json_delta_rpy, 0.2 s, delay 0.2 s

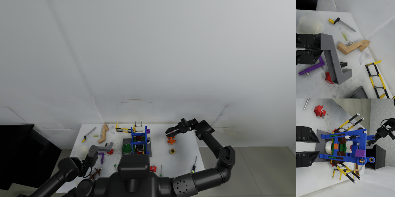R 406 -258 215, -11 81 -57, 99 14 0, 20. L 282 348 147, 60 16 -78, -24 -90 -37, 3. Camera -91 -56 1232, 67 -3 -74, -2 -100 2

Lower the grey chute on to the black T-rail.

{"right": {"grip": 0.20}, "left": {"position": {"x": 3.8, "y": -14.6, "z": 10.0}, "rotation": {"roll": 2.4, "pitch": 1.8, "yaw": -7.3}, "grip": 0.00}}
